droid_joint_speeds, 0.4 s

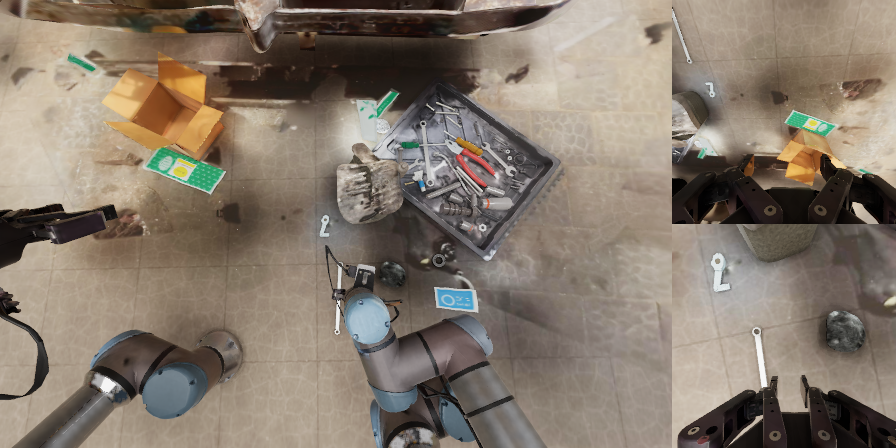R joints 113 -107 142 -125 -90 -148, 219 -91 81, 0 0 -100, -14 -99 0, 33. L joints 72 -126 111 -103 -82 -16, 377 386 426, 49 -2 -87, -1 100 -2, 87. Camera 309 -42 814, 16 3 -99, 5 -100 -2

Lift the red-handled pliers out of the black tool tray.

[-0.49, -0.18, -0.15, 0.34, 0.00, 0.04, 0.63, 0.00, 0.00, 0.00, 0.00, 0.00, 0.00, 0.00]
